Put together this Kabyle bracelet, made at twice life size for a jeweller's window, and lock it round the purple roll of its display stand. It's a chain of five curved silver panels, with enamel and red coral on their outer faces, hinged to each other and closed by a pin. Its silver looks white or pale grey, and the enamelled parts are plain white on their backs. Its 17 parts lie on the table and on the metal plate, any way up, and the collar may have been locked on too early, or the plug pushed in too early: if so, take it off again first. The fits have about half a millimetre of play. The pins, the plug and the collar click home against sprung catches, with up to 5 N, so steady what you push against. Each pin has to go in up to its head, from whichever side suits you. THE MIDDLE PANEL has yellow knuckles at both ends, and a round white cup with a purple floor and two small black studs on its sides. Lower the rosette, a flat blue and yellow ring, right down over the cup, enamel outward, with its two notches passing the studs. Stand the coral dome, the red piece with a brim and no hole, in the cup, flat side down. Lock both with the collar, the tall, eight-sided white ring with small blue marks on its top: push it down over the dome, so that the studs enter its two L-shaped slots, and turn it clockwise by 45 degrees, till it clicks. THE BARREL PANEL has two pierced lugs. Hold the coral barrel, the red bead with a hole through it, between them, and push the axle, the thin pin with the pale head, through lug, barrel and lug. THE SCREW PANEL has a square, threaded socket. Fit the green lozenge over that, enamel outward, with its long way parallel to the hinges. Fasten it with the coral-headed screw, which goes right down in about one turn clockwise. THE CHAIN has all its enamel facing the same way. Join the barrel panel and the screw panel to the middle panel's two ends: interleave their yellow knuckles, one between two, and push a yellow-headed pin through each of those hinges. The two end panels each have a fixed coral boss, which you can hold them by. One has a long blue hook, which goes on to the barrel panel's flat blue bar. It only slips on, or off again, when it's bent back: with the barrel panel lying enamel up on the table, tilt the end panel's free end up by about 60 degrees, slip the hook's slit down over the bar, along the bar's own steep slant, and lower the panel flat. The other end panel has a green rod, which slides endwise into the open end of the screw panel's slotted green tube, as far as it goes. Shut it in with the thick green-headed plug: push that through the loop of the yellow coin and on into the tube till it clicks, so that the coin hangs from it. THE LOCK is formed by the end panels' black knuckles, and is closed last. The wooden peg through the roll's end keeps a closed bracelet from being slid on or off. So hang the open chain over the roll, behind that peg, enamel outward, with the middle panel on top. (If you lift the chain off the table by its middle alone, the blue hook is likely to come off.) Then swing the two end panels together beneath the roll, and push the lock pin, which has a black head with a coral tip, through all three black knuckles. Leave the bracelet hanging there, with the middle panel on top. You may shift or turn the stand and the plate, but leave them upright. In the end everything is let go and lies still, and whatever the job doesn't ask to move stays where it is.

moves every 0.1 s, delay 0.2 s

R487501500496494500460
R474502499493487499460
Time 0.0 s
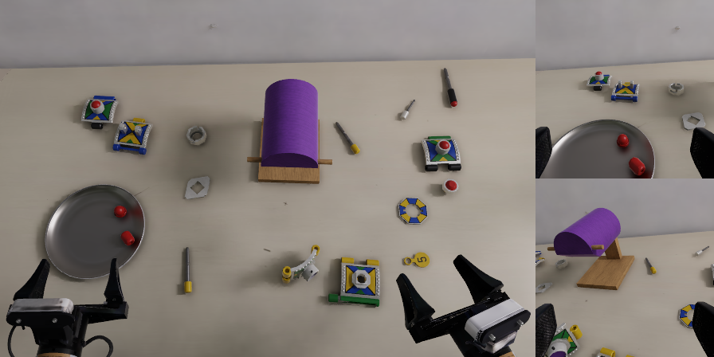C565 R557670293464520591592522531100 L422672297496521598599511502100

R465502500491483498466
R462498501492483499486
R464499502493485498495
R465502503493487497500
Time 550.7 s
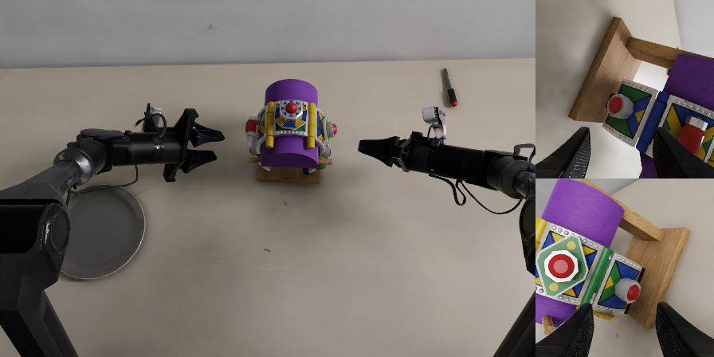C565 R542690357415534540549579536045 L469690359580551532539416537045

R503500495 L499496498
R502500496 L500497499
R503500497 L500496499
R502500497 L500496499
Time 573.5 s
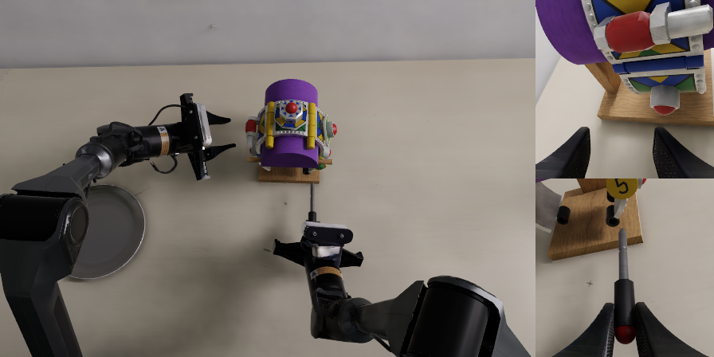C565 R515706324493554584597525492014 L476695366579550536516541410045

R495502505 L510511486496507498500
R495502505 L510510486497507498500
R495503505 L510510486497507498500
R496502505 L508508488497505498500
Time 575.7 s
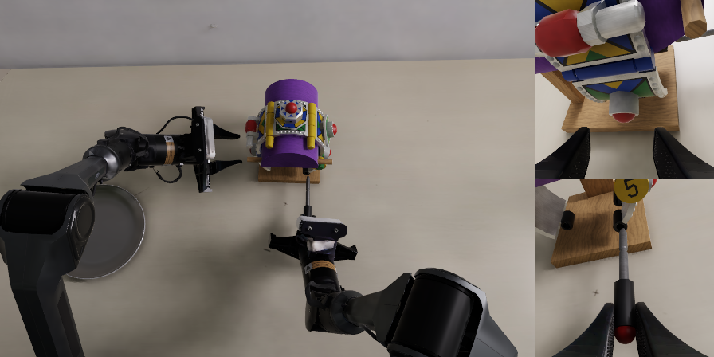C565 R513707328493552585596526492014 L479699360582550526507537407045

R498503498498498499490
R499503498
R499503498
R499502498
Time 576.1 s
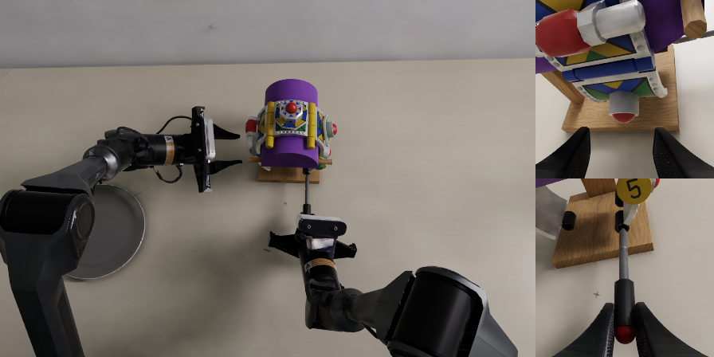C565 R513707328492553585597525493014 L479699360582550526507537407045

R500501498
hold
hold
hold
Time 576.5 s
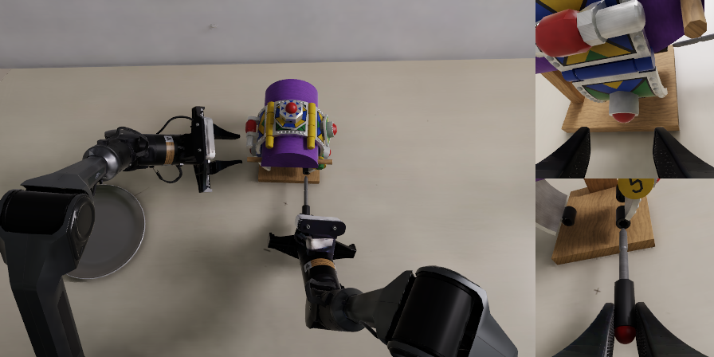C565 R512708328492554584597525494014 L479699360582550526507537407045

R500500501
R500500503
R500500504
R500500506
R500499507
R499499507
R499499507
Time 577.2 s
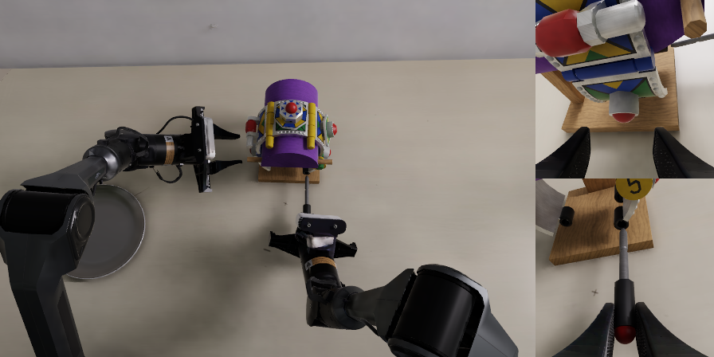C565 R513708329492554584597525494014 L479699360582550526507537407045

R498500507
R498500508
R498500509
R499501510
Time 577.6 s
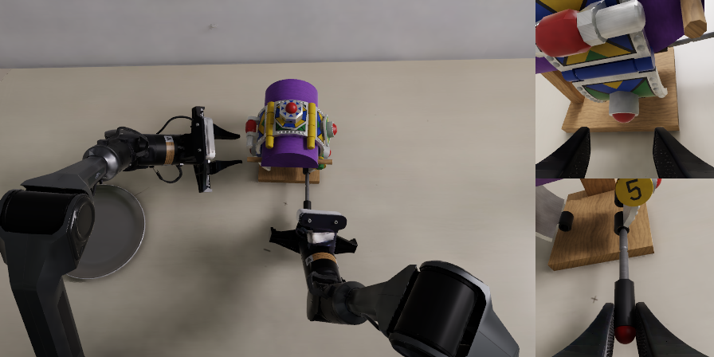C565 R513708331492554584597525494014 L479699360582550526507537407045

R499501510
R499501507
R499501504
R499501502
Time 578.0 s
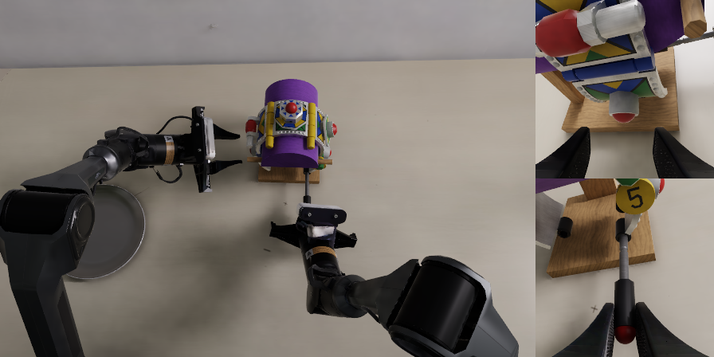C565 R513708333492554584597525494014 L479699360582550526507537407045

R499501502
R499501502
R499501502
hold
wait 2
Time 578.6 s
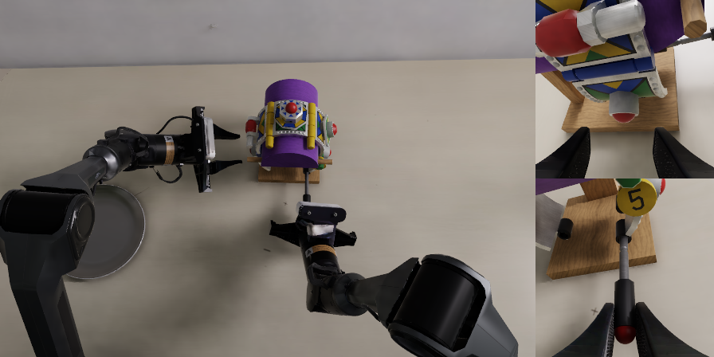C565 R513708334491554584597525494014 L479699360582550526507537407045

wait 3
L508504502
L513507503500500499500
L517509505
L516507507
L514504508
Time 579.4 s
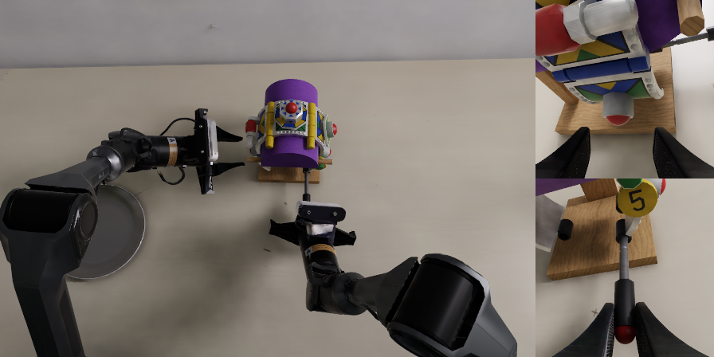C565 R513708334491554584597525494015 L482701359583550524506535407045

L512502508502500499500
L508500507
L507500507
L508500507
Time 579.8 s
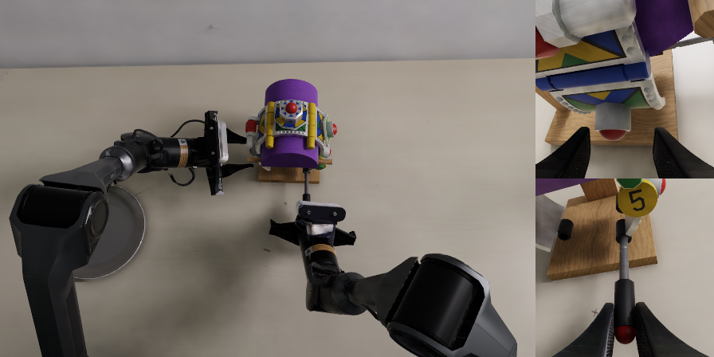C565 R513708334491554584597525494015 L485703360583550524506535406045

L510501507
L509501506
L506499506
L504498506
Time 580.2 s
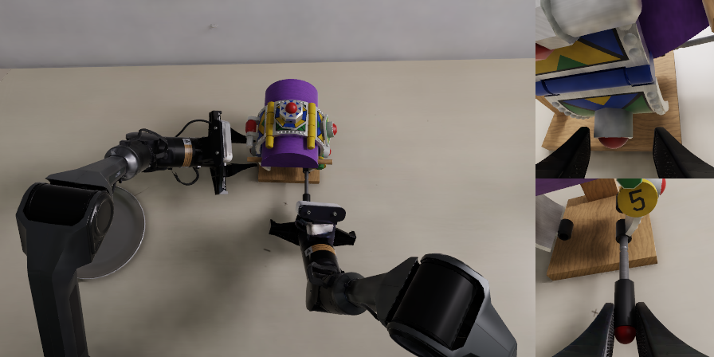C565 R513708334491554584597525494015 L487705361583550524506535406045

L503497505
L503497505
L503497505502499500495
L502497505502499500495
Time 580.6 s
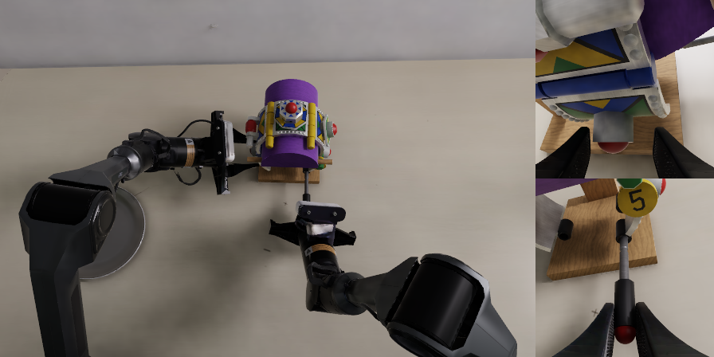C565 R513708334491554584597525494015 L487705361583550524506535406045

L502498504502499500495
L501499502501500499495
L501499501501500500495
L500499500500500500495
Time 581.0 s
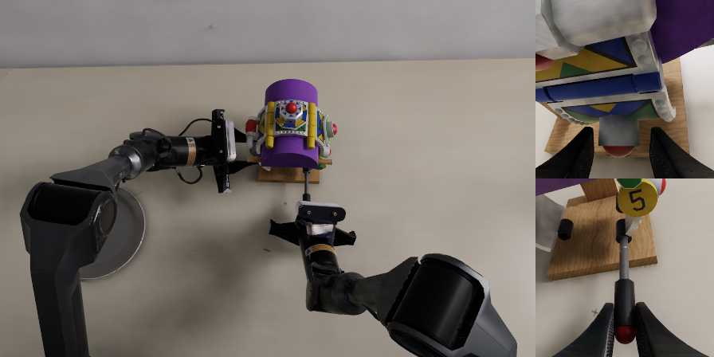C565 R513708334491554584597525494015 L488704362583549525507536407038

L500499500500500500495
L500500500500500500495
L500500500500500500495
L500499500500500500495
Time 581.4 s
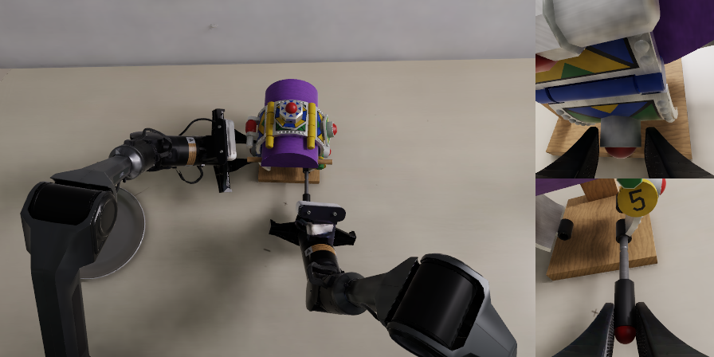C565 R513708334491554584597525494015 L488704362583549525507537407031

L500500500500500500495
L500500499500500500495
L500500499500500500495
L500500499500500500495
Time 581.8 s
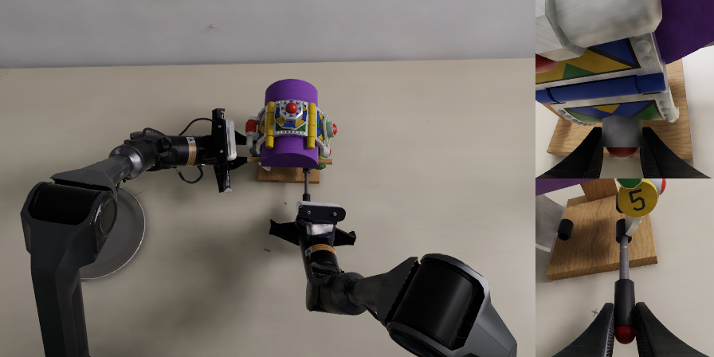C565 R513708334491554584597525494015 L488704362583549525507537407026

L500500499500500500495
L500500499500500500508
hold
hold
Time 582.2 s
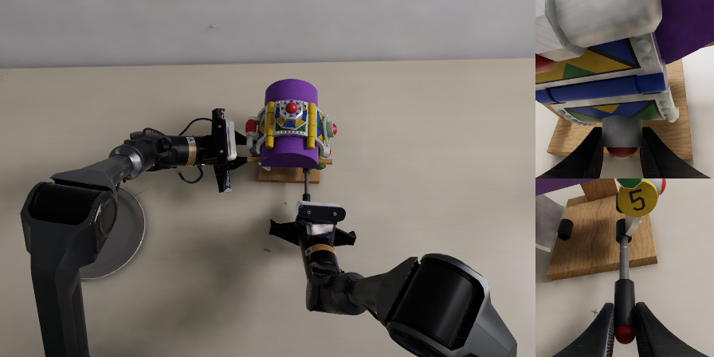C565 R513708334491554584597525494015 L488704362583549525507537407026

hold
R495498500 L503500499499499496500
R491496500 L505501499498497493500
R488494500 L507501499497496491500
R488493500 L508501499497497491500
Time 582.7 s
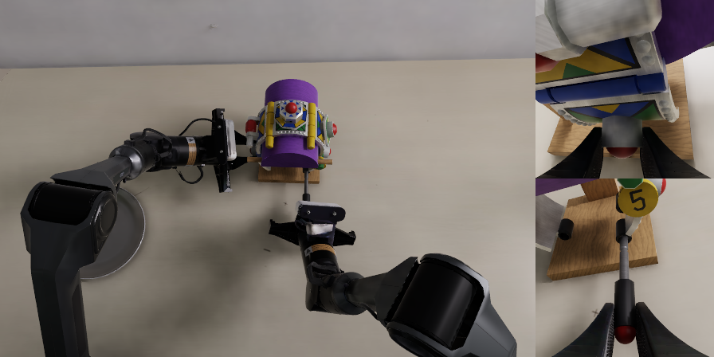C565 R512708334492554584596525493015 L488704363584548527509537408026

R488493500 L508501498497498492500
R488492500 L509500498497498492500
R488492500 L509500498496498492500
R487491500 L509500497496498492500
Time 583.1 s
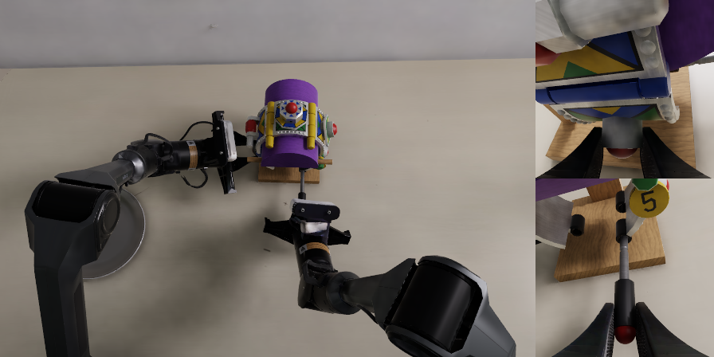C565 R510707334493554584596525492015 L490704363586542529515535407026

R489491500 L507500497496498494500
R491493500 L506500498497499496500
R493494500 L505500498498500497500
R493494500 L504500497498501497500
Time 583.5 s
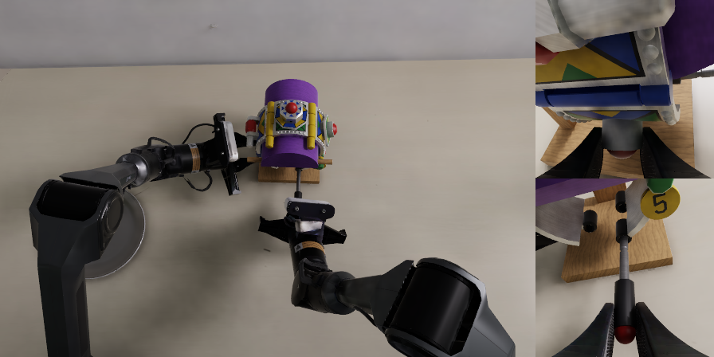C565 R508706334493554584597525492015 L491705363587538531519532407026

R493494500 L503500498498501497500
R493494500 L503500498
R494495500 L503500498
R495495499 L502500498
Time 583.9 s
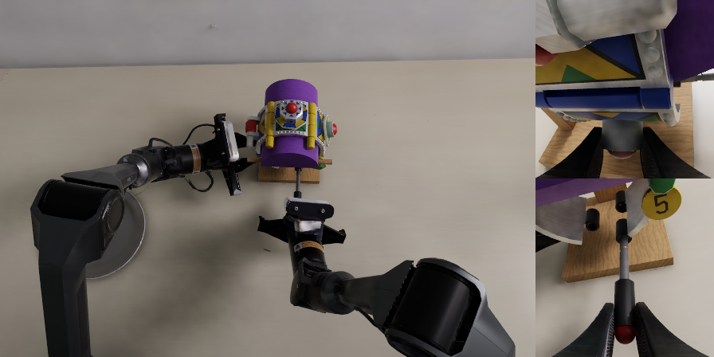C565 R508706334493554584597524492015 L492705362588537530519531407026

R497497499
hold
hold
hold
